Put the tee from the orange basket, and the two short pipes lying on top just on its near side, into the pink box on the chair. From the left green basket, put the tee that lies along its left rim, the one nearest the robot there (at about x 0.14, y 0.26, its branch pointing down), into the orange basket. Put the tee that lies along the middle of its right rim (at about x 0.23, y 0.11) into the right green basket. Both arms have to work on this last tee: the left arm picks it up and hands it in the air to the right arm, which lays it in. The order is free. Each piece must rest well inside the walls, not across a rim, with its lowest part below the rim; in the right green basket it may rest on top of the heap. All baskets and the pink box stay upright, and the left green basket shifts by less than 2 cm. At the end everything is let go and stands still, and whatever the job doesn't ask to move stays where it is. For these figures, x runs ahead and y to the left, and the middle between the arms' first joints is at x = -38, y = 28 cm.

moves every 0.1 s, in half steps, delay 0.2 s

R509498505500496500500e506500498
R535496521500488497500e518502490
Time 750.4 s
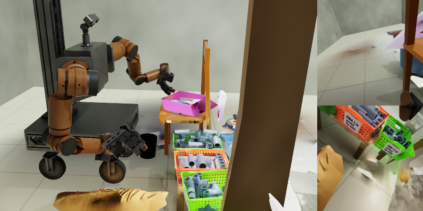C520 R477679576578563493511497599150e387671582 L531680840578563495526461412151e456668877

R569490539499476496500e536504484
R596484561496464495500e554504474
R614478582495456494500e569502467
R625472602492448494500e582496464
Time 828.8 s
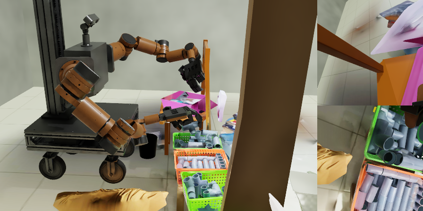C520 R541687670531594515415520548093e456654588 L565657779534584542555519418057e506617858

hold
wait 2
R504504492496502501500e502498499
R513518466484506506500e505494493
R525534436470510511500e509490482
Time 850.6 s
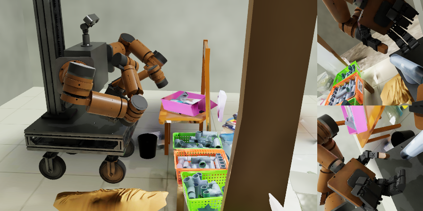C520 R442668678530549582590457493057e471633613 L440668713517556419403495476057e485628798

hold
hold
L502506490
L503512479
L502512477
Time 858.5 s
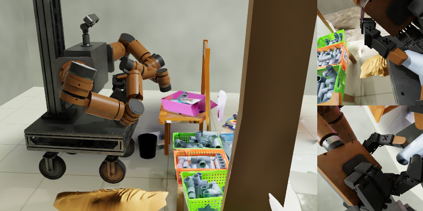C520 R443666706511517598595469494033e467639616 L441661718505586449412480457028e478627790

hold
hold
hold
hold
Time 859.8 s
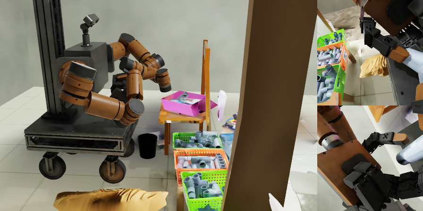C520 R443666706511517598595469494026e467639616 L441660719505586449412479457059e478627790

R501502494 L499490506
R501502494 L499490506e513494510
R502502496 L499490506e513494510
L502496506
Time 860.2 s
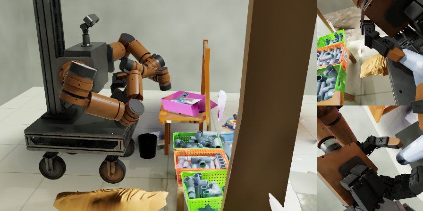C520 R443666705511517598595469494026e467639615 L440657720504586449412479457059e479627791

R500502497 L501494504
L501494504
R500502497 L500494503
L500494503
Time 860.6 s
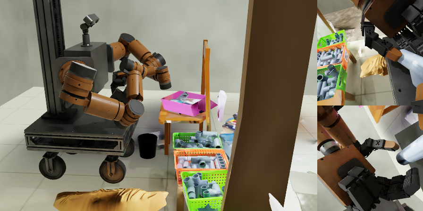C520 R443667704511517598595469494026e467639615 L441656721505586449412479457059e481627792

L500496503
R500500497 L500496503
L500496503
R500502497 L500496503
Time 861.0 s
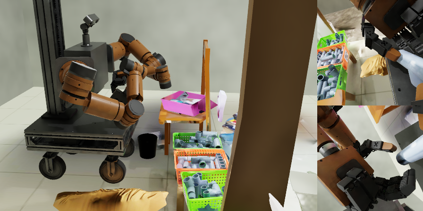C520 R444667704511517598595469494026e467640614 L441655722505586449412479457059e481627793

L501496502
L501496502
R502500499 L500496503
R500500497 L500496503
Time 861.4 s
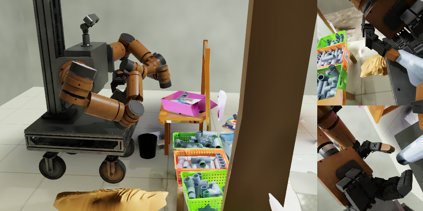C520 R444667703511517598595469494026e467640614 L441654722505586449412479457059e482627793

R500502497 L500496503e509492505
L500496503e511492507
R502500499 L503498503
R500500497 L501498502
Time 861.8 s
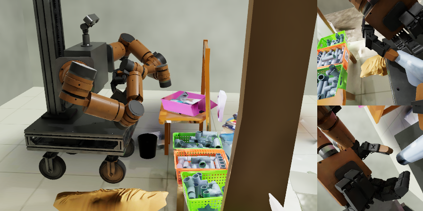C520 R444667703511517598595469494026e467640614 L441653723505586449412479457059e482627794

hold
hold
hold
hold
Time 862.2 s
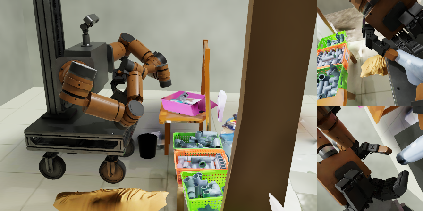C520 R444667703511517598595469494026e467640612 L441653723505586449412479457059e483627794

R521508494497502497500e502498493
R575526478495510488500e508496475
R640548447492518478500e515494449
R693566404484522471500e519490428
R726572353475526466500e518484415
R735566297465528464500e514480403
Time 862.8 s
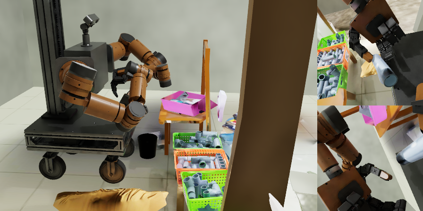C520 R473677691525520595588454487026e469638602 L441653723505586449412479457059e483627794

R721550246458528465500e507476396
R688530209453526471500e501472393
R644508193449526479500e493470400
R597490206453526487500e487472412
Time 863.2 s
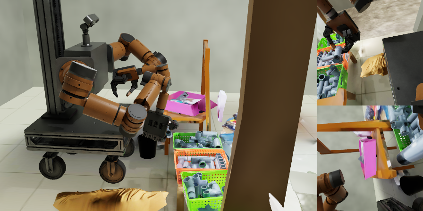C520 R521688637549538579570429491026e471634582 L441653723505586449412479457059e483627794

R554478244460522492500e485474425
R524474305469516497500e486480445
R507482388482510500500e492488471
R502494462494504499500e497494490
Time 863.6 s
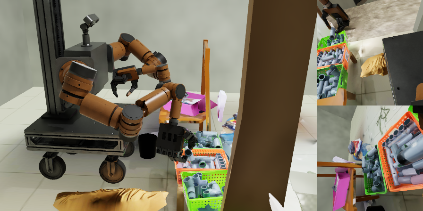C520 R535685581562555555564423504026e469629566 L441653723505586449412479457059e483627794

R499500493
hold
hold
hold
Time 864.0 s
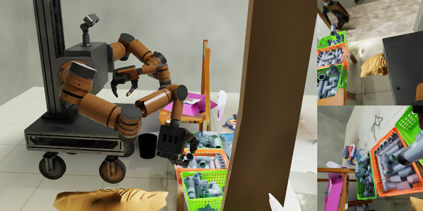C520 R535684576563556553564423505026e468628563 L441653723505586449412479457059e483627794

R506502498496498498500e503500503
R521508491487488497500e504500507
R537514482478474495500e503502510
R549516475467462494500e502504512
R555518473455450496500e503506516
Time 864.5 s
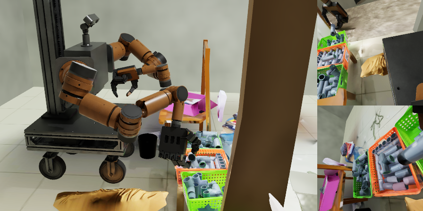C520 R540685574559560554561423519026e468628565 L441653723505586449412479457059e483627794

R561516473448440499500e501510517
R560514479443432506500e502512519
R555510488436430511500e501512520
R549508496433434516500e502512522
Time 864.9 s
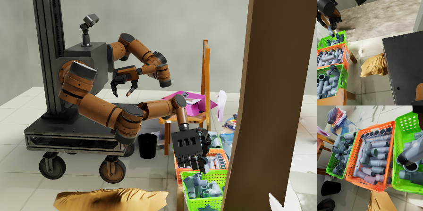C520 R554689569534581548538441571027e469629568 L441653723505586449412479457059e483627794

R541508503436440519500e501510520
R532506507444448517500e500510513
R520506509456462513500e498508507
R509504505474478509500e499506506
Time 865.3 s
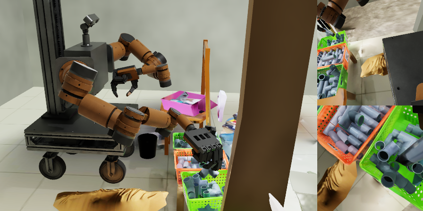C520 R563690569505599512500488599027e469632572 L441653723505586449412479457059e483627794

R504502502493492504500e498502501
hold
hold
hold
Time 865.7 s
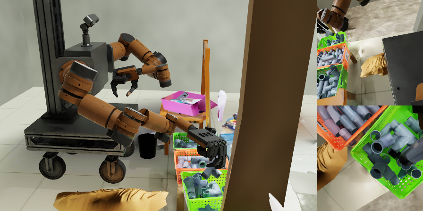C520 R564691570501600502491499600027e469633573 L441653723505586449412479457059e483627794

hold
R500512503500500503500
R498524504
R499526506503500503500
R498522504
R498520504501500504500
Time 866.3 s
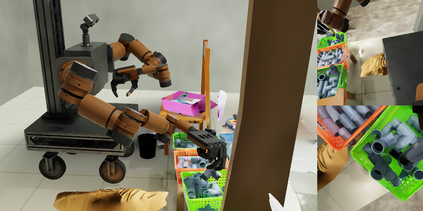C520 R564695571499600503491497600027e469634575 L441653723505586449412479457059e483627794

R498526504e491522515
R501526504501500502500e489526515
R498530504503500503500
R498526504501498504500
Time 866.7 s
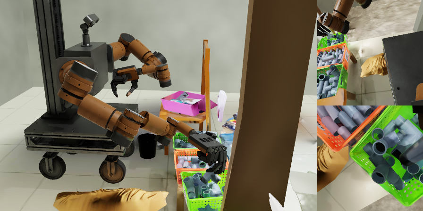C520 R564700571497600503491496600027e468637577 L441653723505586449412479457059e483627794

R500516503
R498516501
R498524501501500502500
R500522503
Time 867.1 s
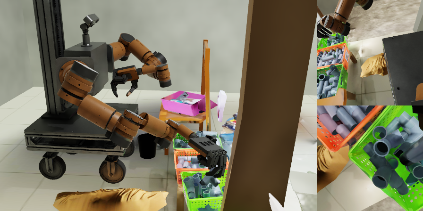C520 R564704572495600504491496599027e467639580 L441653723505586449412479457059e483627794

R501510502
hold
R500500500500500500530
R500500500500500500530
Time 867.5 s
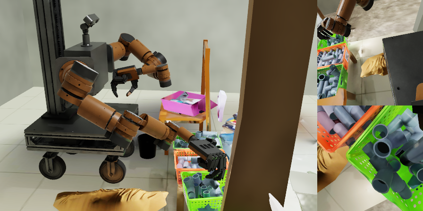C520 R564707572494600504491495599026e467640581 L441653723505586449412479457059e483627794

R500500500500500500508
hold
hold
hold
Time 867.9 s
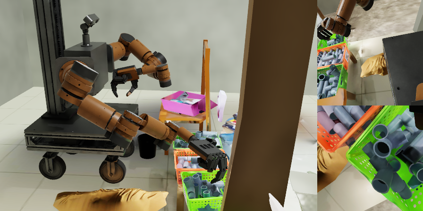C520 R564707572494600504491495599056e467640581 L441653723505586449412479457059e483627794

R500488500
R500476500
R500472500e497500490
R500472500e497502490
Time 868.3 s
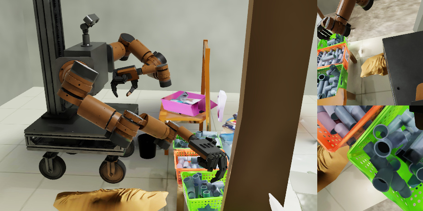C520 R564705572494600504491495599055e467639580 L441653723505586449412479457059e483627794

R498476501
R501472502
R503472500
R502480499
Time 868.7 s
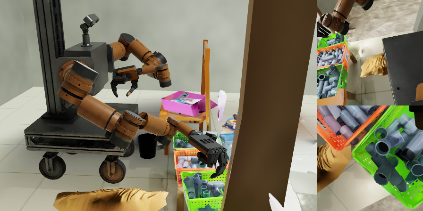C520 R564699572494600504491495599055e467638577 L441653723505586449412479457059e483627794

R500480500
R500474500
R501472502
R501484502e497504500
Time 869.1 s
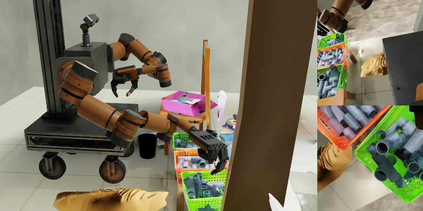C520 R564694572494600504491495599055e467637576 L441653723505586449412479457059e483627794

R502496499e495508504
hold
hold
hold
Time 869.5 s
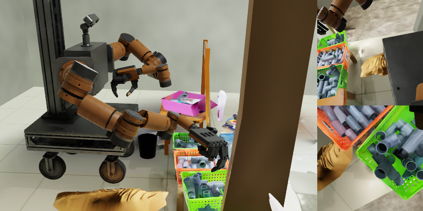C520 R564692572494600504491495599055e467637575 L441653723505586449412479457059e483627794

hold
hold
hold
hold
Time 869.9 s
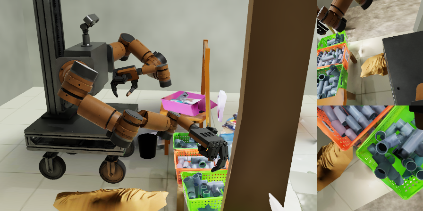C520 R564692572494600504491495599055e467637575 L441653723505586449412479457059e483627794

hold
hold
hold
hold
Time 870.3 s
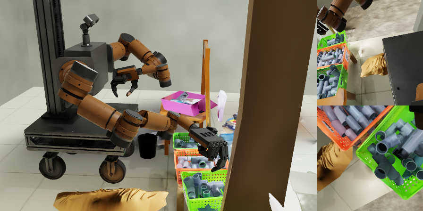C520 R564692572494600504491495599055e467637575 L441653723505586449412479457059e483627794

hold
hold
hold
hold
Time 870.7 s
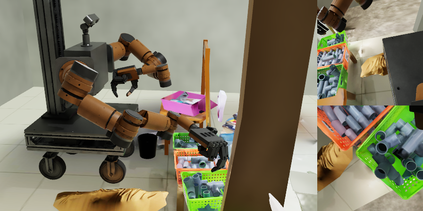C520 R564692572494600504491495599055e467637575 L441653723505586449412479457059e483627794

done
